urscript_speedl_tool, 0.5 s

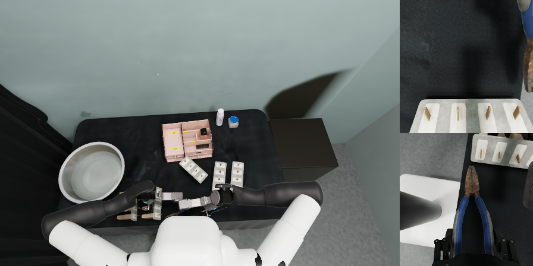R -40 1125 160, -52 85 -10, -18 1 98, 65. L -255 1174 208, -11 99 0, 4 0 -100, 62. Camera 1227, 0 88 47, 100 0 0

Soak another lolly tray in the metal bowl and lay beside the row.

speedl(in_tool([0.000, 0.000, 0.000, 0.00, 0.00, 0.00]), a=5) # right
rq_move(64) # right
speedl(in_tool([0.009, -0.001, 0.019, 0.00, 0.00, 0.00]), a=5) # left
rq_move(182) # left
